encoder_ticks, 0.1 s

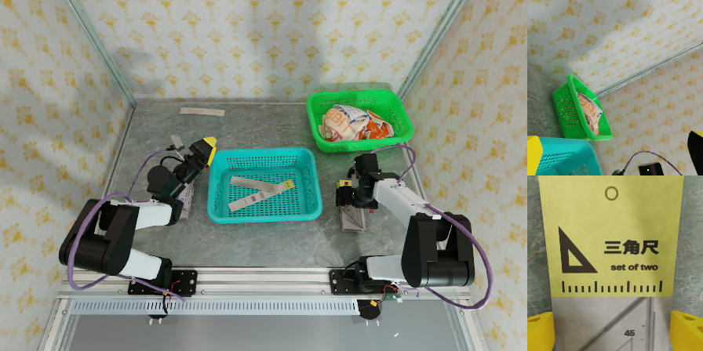R joints 1 80 41 -38 3 6, 254 -307 30, 22 -5 -97, -8 -100 3, 73. L joints -8 86 21 76 28 -74, 353 153 222, 76 -63 17, -36 -19 91, 92. Camera -112 3 855, 50 -1 -87, 0 -100 0
2058,2953,2512,1613,2084,2111,73,1960,3026,2290,2911,2367,1211,92

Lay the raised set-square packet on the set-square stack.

2050,2951,2492,1638,2061,2091,68,1960,3026,2290,2911,2367,1211,92
